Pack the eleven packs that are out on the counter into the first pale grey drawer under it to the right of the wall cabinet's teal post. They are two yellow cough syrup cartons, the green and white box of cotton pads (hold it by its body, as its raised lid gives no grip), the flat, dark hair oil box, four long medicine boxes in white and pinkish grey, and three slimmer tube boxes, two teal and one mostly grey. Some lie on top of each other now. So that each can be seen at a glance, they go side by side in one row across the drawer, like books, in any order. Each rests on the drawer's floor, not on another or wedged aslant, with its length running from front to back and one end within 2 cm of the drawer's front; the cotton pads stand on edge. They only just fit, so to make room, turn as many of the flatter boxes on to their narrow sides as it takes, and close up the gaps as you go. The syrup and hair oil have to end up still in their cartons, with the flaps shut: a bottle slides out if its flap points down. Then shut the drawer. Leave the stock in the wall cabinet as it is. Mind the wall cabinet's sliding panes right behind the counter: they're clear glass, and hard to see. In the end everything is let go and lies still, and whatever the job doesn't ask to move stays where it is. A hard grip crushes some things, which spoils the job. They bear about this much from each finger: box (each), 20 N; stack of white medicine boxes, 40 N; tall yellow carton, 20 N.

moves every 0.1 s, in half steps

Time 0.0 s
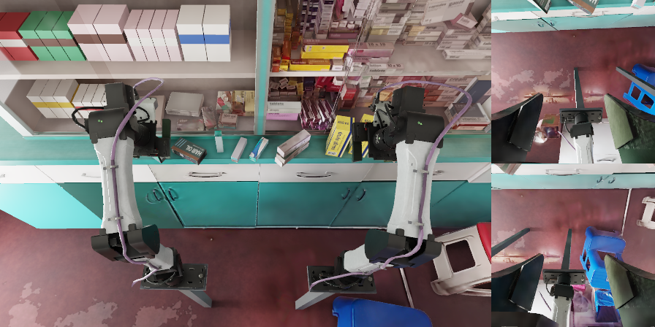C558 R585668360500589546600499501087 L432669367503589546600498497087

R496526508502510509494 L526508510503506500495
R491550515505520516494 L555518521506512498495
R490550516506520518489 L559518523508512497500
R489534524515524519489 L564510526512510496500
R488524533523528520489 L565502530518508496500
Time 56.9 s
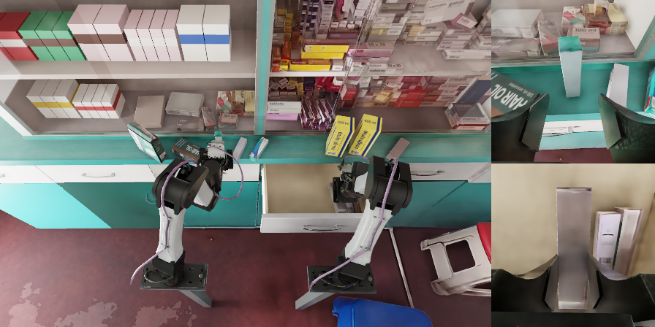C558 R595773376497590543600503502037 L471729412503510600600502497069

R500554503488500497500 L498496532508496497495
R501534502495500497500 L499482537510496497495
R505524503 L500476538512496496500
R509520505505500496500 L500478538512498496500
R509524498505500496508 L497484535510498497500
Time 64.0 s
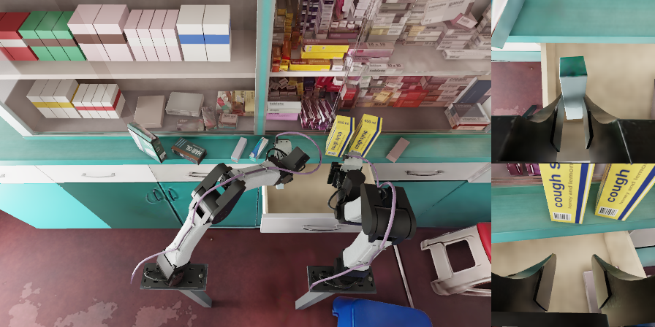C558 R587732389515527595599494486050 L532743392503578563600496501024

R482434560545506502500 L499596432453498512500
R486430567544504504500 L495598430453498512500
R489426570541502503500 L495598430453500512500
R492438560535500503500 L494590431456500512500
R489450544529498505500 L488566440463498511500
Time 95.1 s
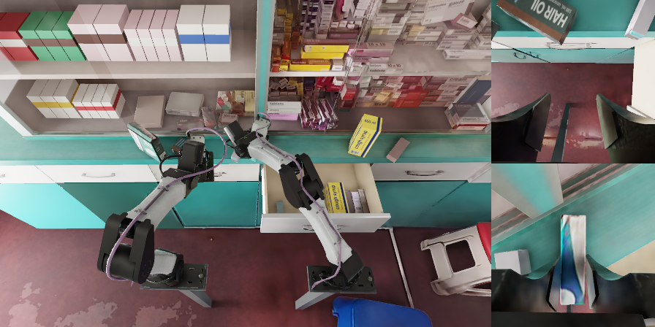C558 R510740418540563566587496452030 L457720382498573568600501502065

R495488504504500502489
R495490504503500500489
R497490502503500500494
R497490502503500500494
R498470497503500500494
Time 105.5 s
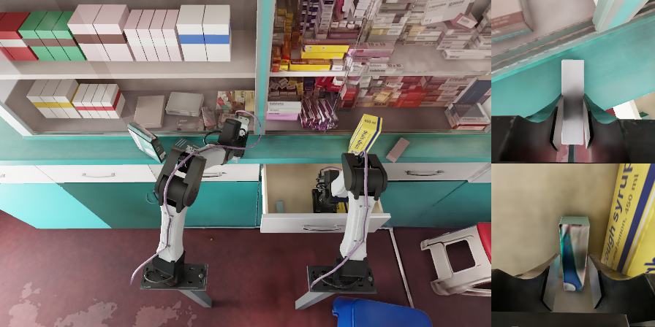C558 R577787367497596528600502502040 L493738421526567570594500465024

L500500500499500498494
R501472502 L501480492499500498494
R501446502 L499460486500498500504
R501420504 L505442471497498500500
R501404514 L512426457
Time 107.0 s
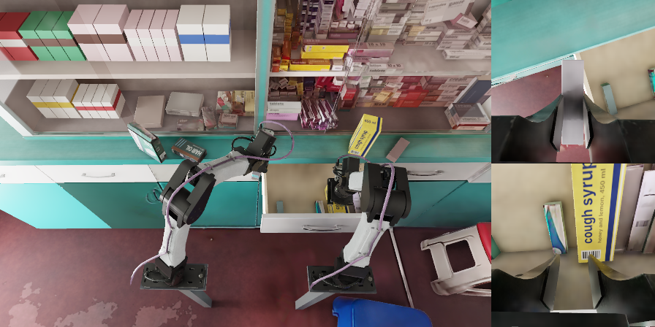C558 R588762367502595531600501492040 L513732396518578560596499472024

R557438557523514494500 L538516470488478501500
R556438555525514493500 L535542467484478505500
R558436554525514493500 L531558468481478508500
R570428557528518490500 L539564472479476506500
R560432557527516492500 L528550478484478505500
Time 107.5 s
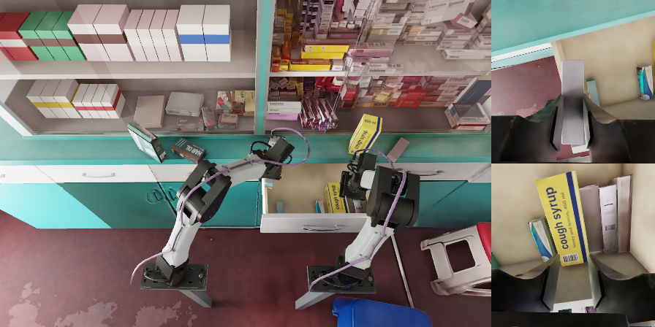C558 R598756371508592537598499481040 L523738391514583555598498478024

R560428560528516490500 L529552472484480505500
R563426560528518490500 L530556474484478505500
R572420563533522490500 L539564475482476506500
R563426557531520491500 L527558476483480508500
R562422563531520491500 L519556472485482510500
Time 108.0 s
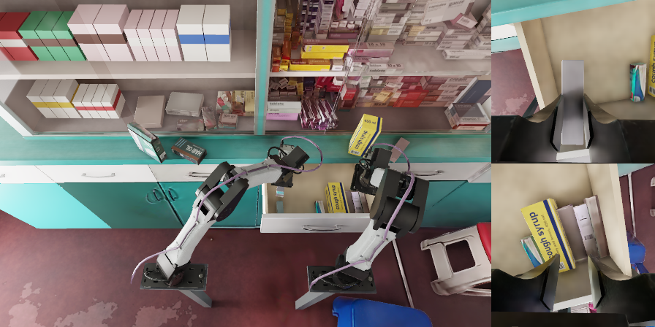C558 R609749376516588544596497471040 L534749386510587548599497485024

R567418572533522490500 L513550474485482510500
R579408580537526489500 L518552478486480508500
R563422567531522491500 L509544483486484508500
R562426566531522491500 L504546476487484510500
R561426571531524491500 L506546475486484511500
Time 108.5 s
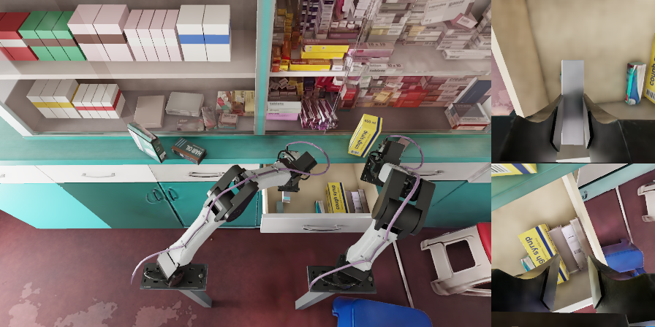C558 R619740383526582551592496460040 L540757383506590543600497491024

R573418583533526490500 L513550474485484510500
R561432571528522490500 L505544478486488508500
R562446568525522493500 L497542474486488511500
R562454566523524494500 L496538475486488511500
R574446577527528492500 L504538479486488508500
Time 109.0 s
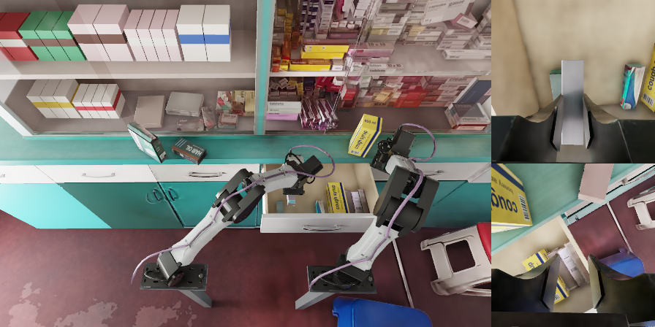C558 R629731393536575556586496449040 L545763382503592539600498496024

R559450565525522493500 L499536476486490508500
R561458567525522493500 L492534473486490508500
R562468566523522494500 L489530473486492508500
R566472570523522494500 L491528479488492507500
R562472566524520491500 L494526479489492509500
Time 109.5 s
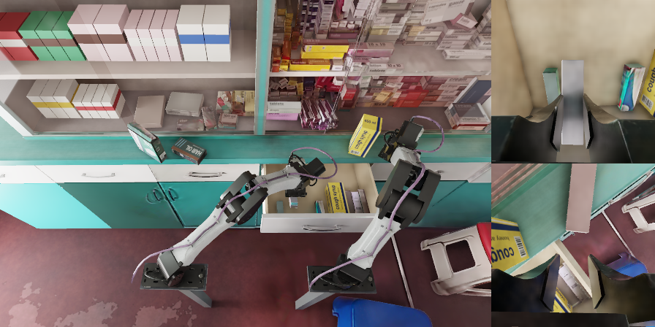C558 R638729401544571556580497440040 L547766381502593537600499498024

R549480556521516494500 L491526479489494509500
R540486550519514495500 L487524477489494509500
R536490548519510495500 L483522478489494509500
R532490546519510495500 L485520481491494507500
R532486546519508495500 L486522483491494507500
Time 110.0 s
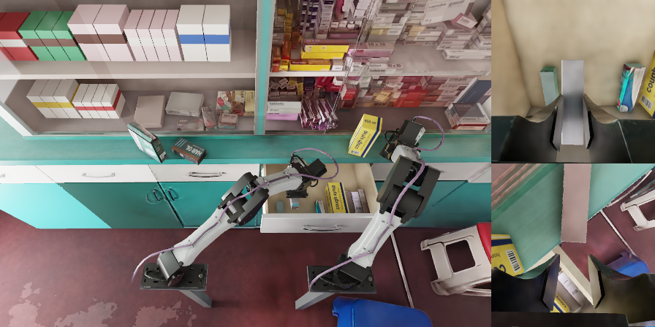C558 R641732403546572553578497437040 L547767380501593536600499499024

R533482548521508494500 L486522483491494507500
R534480550519508492500 L486522483491494507500
R533482548519508492500 L485520481491494507500
R530480545521508494500 L485520481491496507500
R526476543521506494500 L486518483491496507500
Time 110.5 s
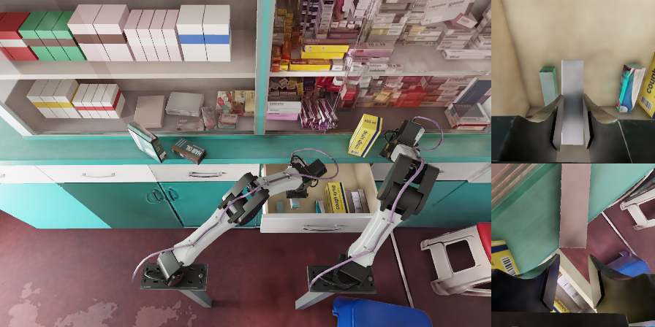C558 R642735404546572552577496436040 L548768380501593536600499500024

R525472541521506494500 L486518483491496507500
R525470541522506493500 L485516484492496506500
R525470541522506493500 L487512487494498505500
R525470541521506494500 L494506492
R521472537518504494500 L495504494
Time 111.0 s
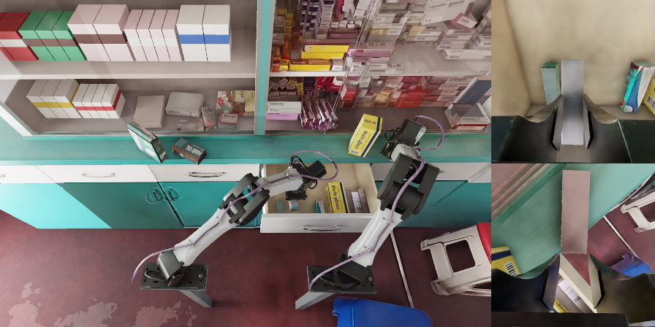C558 R644733407548569554576498435040 L546770378498595532600502501024

R517478528513504494500 L498504497
R510488515509502495500
R505494509
R500500503
hold
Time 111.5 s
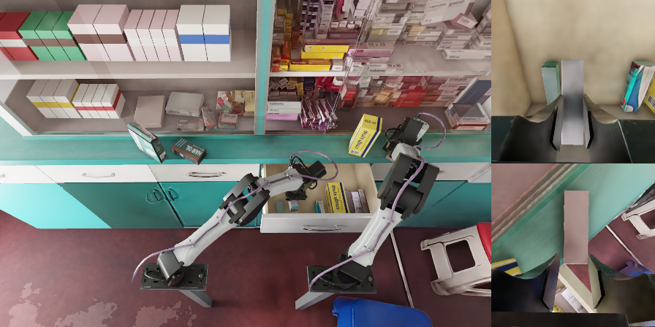C558 R646731410550565557575500434040 L546770378498595532600502501024

R499504498
R498504497
R498504497
R498504497
R498504497
R498504497
R498504497
R498504497
R498504497
R498504497
R498502497
R498504497
R498504497
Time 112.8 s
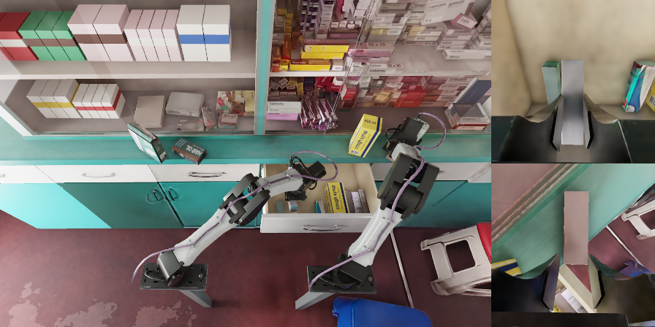C558 R646731410550565557575500434040 L546770378497595532600502501024

R499506498498500501537 L502524503496500501508
R502508499498500501537 L504548505490500500500
R502510499497500502524 L504558502487500500500
R504512499 L499552493487500500500
R506512501 L497528490492500499500
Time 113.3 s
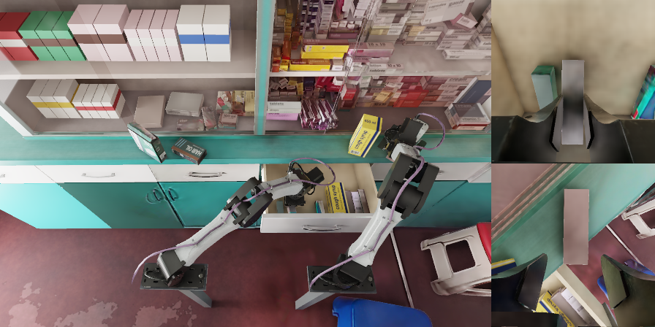C558 R646732410550566557575500434076 L546782376496596526600504501025

R508510501 L500510490
R510508503498498501500 L497516487499498496508
R509506505 L495522481
R509508508498498501500 L490508490
R509508511 L494486502505496493500
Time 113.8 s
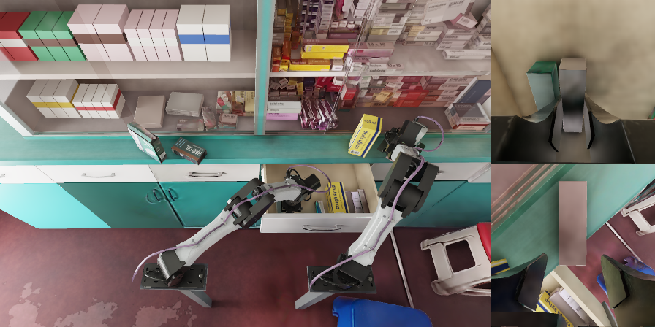C558 R646736409549568555575499433076 L543789371496597524600504500026

R508506514498498501500 L479482506505496493500
R507504512 L467480503
R507496512 L467480503
R506496508 L466480509
R507496509 L469478512
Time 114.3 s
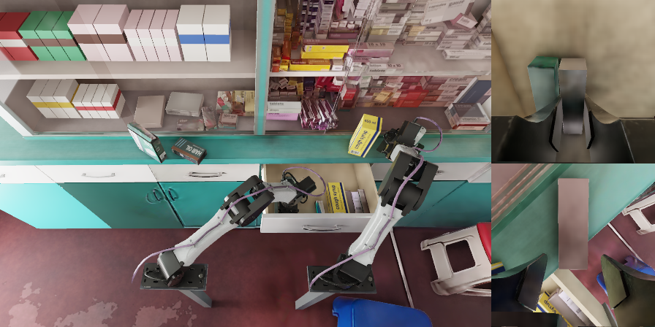C558 R647738409549569554575499433076 L540789369498597526600501501026

R507496509 L464478513
R507496509 L464478513
R507494509 L470482511
R509492511 L473486508
R509492511 L474490505
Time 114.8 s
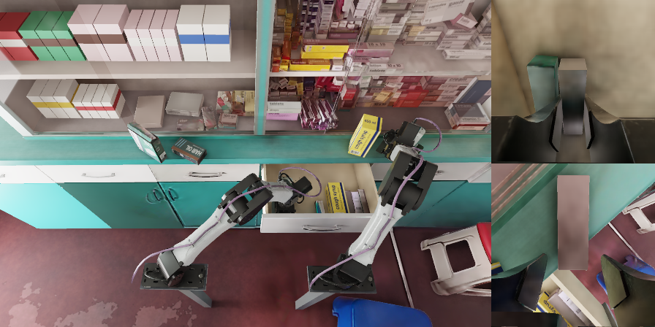C558 R647740409549569553575499433076 L537789369500597526600500502026

R509492511 L472492504
R509490511 L472492504
R509488511 L472492504498502507500
R507486512 L472492504498502507500
R506488511 L472492504498502507500
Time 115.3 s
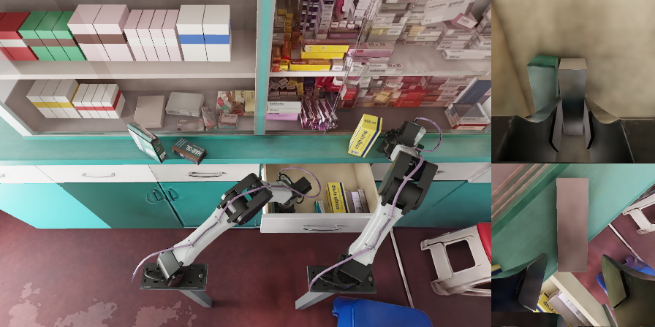C558 R647739410549569554574499433076 L537789369501596527600499502025

R503492508 L472492504498500507500
L472492504498500507500
L472492504498500507500
L472492504498500507500
L472492504498502507500
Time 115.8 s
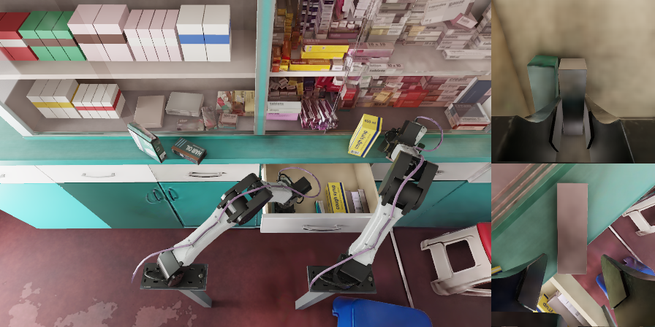C558 R648739410549568554575499434076 L537789369501596527600499502025

L472492504498502507500
L472492504498502507500
R498500501498500501494 L472492504498500507514
R500500500498500501494 L472492504498500507512
R500500500498500501489 L471492505497500510508
R496504495497500502489 L487482513
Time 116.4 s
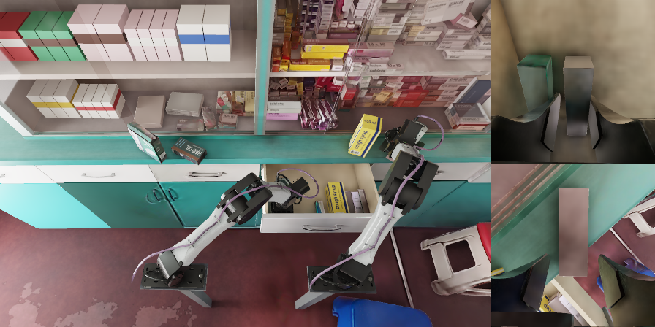C558 R648738411549567555575499434066 L535790369499597525600501502038

R496506495497500502489 L491482512
R496506495497500502489 L496484508
R496506495497500502489 L499484508
R496504495498500501489 L502484509
R498504497498500501489 L505484509
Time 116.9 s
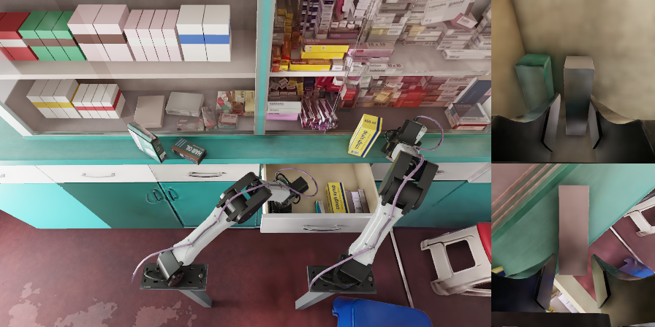C558 R648738411549568554575499434047 L533790369496597524600504501037

R499502498498500501489 L507484509
R499502498498500501489 L512486509503500495500
R499502498500500500489 L512488509503500495500
R500500500500500500489 L512488509503500495500
R500500500500500500489 L512488509503500495500
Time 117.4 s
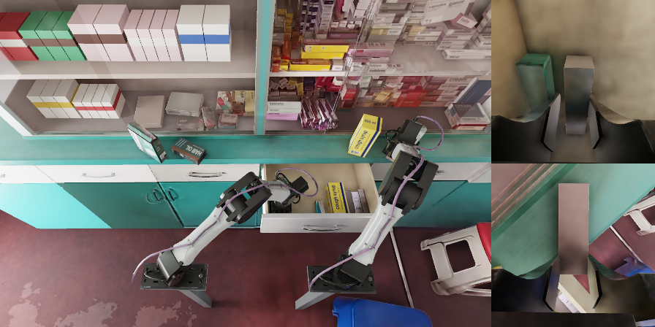C558 R648739411548569554575499434036 L532790369495597524600505502037

R500500500500500500494 L512488509503500495500
R500500500500500500494 L511490507
R501478492500500500494 L509468505
R500458484500500500504 L507448502
R495438474 L504428499501500492500
